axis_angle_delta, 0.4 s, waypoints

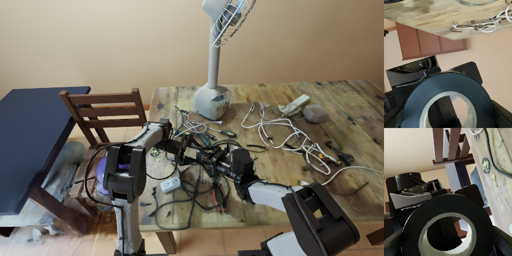R 340 -17 181, 64 75 -18, -21 -5 -98, 71. L 347 -2 178, -19 -93 -33, 96 -25 15, 66. Camera -118 24 820, 70 0 -72, -3 -100 -2

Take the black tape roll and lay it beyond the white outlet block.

right position: 0.1 -0.1 0.0; rotation: -0.37 -0.44 -0.82 0.4; gripper: 9.8
left position: 0.0 0.0 0.1; rotation: -0.64 -0.61 -0.47 0.6; gripper: 6.0
